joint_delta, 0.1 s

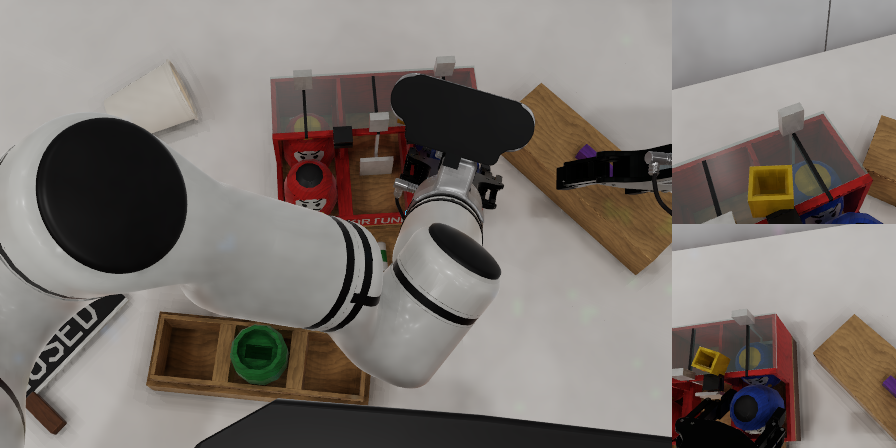R joints 33 54 57 112 -104 60 55, 347 -224 189, 31 24 -92, -3 -97 -26, 59. L joints -101 -117 -5 -64 -42 48 73, 410 -119 98, 60 -23 -77, -40 -92 -3, 52. Camera 105 21 764, 36 -3 -93, -8 -100 0

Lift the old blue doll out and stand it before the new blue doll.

R500500500500500500500499 L506485505520503492503459
